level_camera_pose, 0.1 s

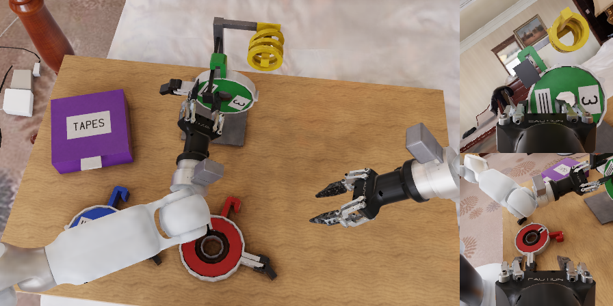R 158 780 274, -72 69 0, 30 31 90, 60. L -50 826 565, 13 0 99, 83 54 -10, 47. Camera 1072, 0 90 44, 100 0 0
R540695319428569500530531590060 L488707391513500599583554490047

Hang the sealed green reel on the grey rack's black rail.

R540695319428569500530531590061 L487706393512500599583554490004
